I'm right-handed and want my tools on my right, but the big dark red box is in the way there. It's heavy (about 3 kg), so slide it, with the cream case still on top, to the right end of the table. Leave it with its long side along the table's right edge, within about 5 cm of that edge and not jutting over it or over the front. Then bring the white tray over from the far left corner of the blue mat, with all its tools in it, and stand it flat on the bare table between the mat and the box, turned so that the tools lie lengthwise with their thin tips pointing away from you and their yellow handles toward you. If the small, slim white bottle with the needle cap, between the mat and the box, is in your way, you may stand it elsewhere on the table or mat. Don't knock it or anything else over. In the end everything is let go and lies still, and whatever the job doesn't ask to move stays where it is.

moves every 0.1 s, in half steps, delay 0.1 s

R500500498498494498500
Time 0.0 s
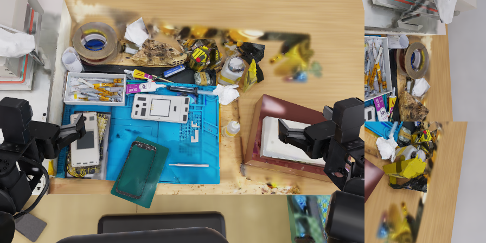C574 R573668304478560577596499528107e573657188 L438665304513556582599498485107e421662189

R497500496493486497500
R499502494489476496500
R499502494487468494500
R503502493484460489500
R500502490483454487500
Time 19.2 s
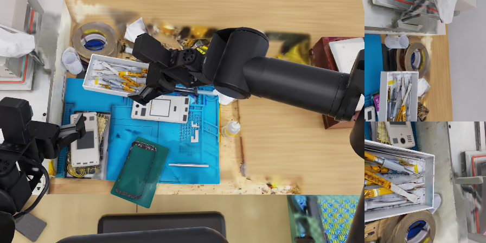C574 R474682328426566513517500599090e581609278 L438665304513556582599498485107e421662189

hold
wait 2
R515496495500508500490
R533494492500514500490
R562490482500522500490
R581486474500530498490
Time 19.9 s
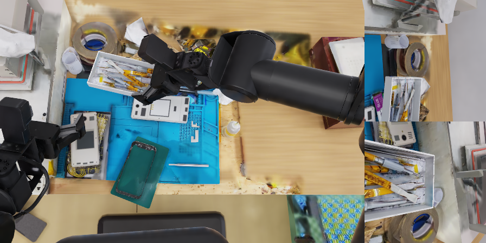C574 R478681327427565520525499597090e586608275 L438665304513556582599498485107e421662189

R597484467498536498490
R603480464500540500490
R609482463500542500490
R607484461498542500490
R607486465500542500490
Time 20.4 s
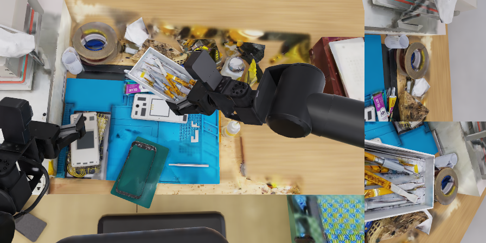C574 R505676321440566545558499581090e606604258 L438665304513556582599498485107e421662189

R608490467500540500490
R610498467498542500490
R612502468498542498490
R612504468498542498490
R612504470498542500490
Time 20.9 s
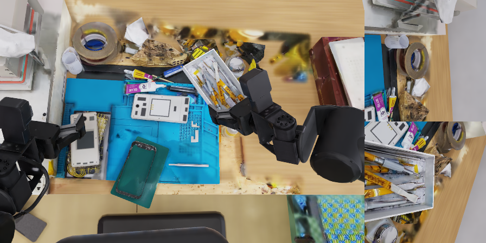C574 R534673314462566565585498552090e619600235 L438665304513556582599498485107e421662189

R612508468498542500490
R614508470498542500490
R611510474498538500490
R614510480498536500490
R606522488498528500490
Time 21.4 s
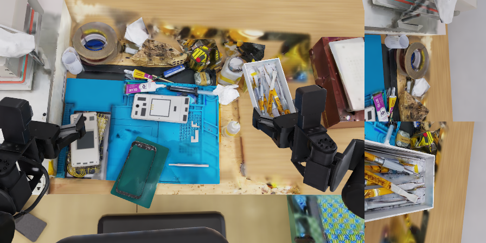C574 R563674309488565575598499518090e623594217 L438665304513556582599498485107e421662189

R599534495498524498490
R573558496498516498490
R551576498498510498490
R524598495
R507606497
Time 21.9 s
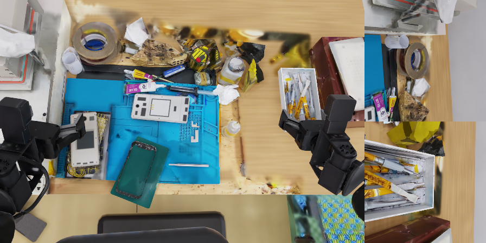C574 R583686309501565576600498501090e623595216 L438665304513556582599498485107e421662189

R499602494
R499592494
R499572496
R499558494e486528541
R499540494e488516533
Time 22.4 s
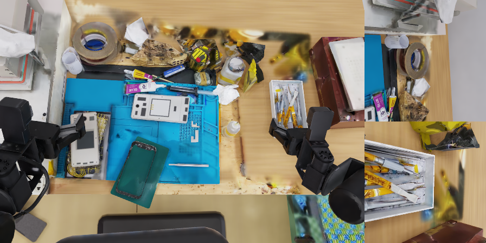C574 R583708310501566575600499500090e620605229 L438665304513556582599498485107e421662189

R497526496
R498514498
R497512496
R499508496
R499504496
